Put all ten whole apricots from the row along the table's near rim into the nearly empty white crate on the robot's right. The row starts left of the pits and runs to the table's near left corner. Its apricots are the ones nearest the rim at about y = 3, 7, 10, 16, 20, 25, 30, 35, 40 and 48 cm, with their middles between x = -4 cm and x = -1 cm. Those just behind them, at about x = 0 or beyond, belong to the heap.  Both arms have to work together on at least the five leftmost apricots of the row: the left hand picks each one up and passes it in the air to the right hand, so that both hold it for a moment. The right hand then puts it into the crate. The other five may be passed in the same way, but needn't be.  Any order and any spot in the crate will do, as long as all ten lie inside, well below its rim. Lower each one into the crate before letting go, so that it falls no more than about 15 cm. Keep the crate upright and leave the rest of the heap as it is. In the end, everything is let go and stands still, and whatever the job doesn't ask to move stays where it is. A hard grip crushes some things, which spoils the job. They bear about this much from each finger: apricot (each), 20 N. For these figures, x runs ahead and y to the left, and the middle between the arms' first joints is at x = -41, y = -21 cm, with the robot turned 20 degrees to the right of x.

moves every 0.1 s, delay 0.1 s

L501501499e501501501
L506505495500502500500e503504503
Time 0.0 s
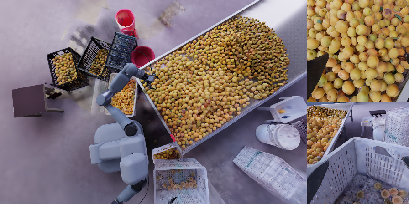C583 R561785080581529551554500416102e421801059 L513785326575559469464497407102e395772289

L512510489500505499500e507508506
L519514481501509498500e511512509
L524517475501511498500e514514512
L529518468501514498500e518516514
L532519462503516497500e522517516
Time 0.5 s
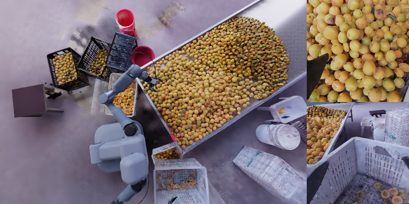C583 R561785080581529551554500416102e421801059 L521792318571558460452499412102e400777293

L535518455504518497500e525517517
L536517448505520496500e529515518
L536514442506523496500e533511519
L532512440508524496500e536507519
L529509437511525495500e537502518
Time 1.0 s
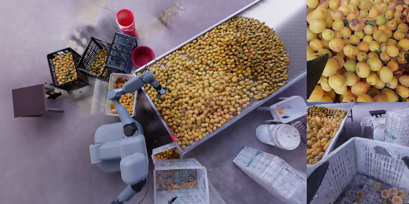C583 R561785080581529551554500416102e421801059 L539801293557558443425510435102e414783301

L523508437513525495500e537497517
L517507439514526495500e537490516
L511507443516526495500e536483514
L504509450518525496500e533476512
L498509459519525496500e529471509
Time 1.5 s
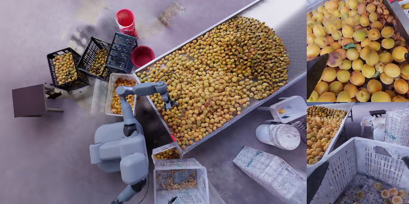C583 R561785080581529551554500416102e421801059 L548806264535570438406528480102e433779309

L493511469520523497500e524467506
L488513479521521498500e518464503
L483512489521520499500e511458499
L479512502523519499500e504452496
L477509511522516499500e496455492
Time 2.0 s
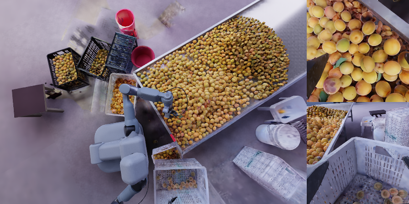C583 R561785080581529551554500416102e421801059 L543811253517589457409531528102e443762311

L476509518520513501500e491460490
L475506523518511502500e487463488
L473504527517508502500e482467486
L472503529515506502500e478471485
L472502528513505502500e476475484
